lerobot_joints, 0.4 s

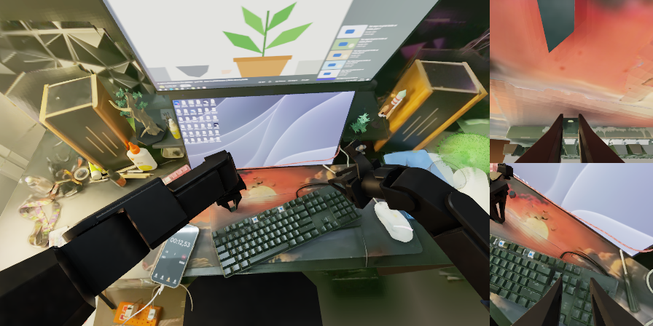R joints 4 36 16 -106 -33 19 49, 461 -205 163, 50 43 -75, 65 -76 0, 28. L joints 28 -9 -58 66 61 65 -78, 444 65 18, -34 -16 -92, 40 -92 1, 16. Torso joints 0. Base. Camera 218 24 655, 51 0 -86, -1 -100 -1
{"right_j1.pos": 4.1, "right_j2.pos": 35.8, "right_j3.pos": 15.6, "right_j4.pos": -106.1, "right_j5.pos": -33.0, "right_j6.pos": 18.8, "right_j7.pos": 49.3, "right_grip.pos": 28, "left_j1.pos": 28.4, "left_j2.pos": -9.0, "left_j3.pos": -57.6, "left_j4.pos": 66.2, "left_j5.pos": 61.5, "left_j6.pos": 65.4, "left_j7.pos": -77.9, "left_grip.pos": 16, "t1.pos": 0.0, "forward.pos": 0.0, "left.pos": 0.0, "turn_left.pos": 0.0}

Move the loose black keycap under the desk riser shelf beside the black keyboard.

{"right_j1.pos": 4.1, "right_j2.pos": 35.8, "right_j3.pos": 15.6, "right_j4.pos": -106.1, "right_j5.pos": -33.0, "right_j6.pos": 18.8, "right_j7.pos": 49.3, "right_grip.pos": 30, "left_j1.pos": 28.4, "left_j2.pos": -9.6, "left_j3.pos": -57.5, "left_j4.pos": 65.9, "left_j5.pos": 61.5, "left_j6.pos": 65.3, "left_j7.pos": -77.9, "left_grip.pos": 13, "t1.pos": 0.0, "forward.pos": 0.0, "left.pos": 0.0, "turn_left.pos": 0.0}
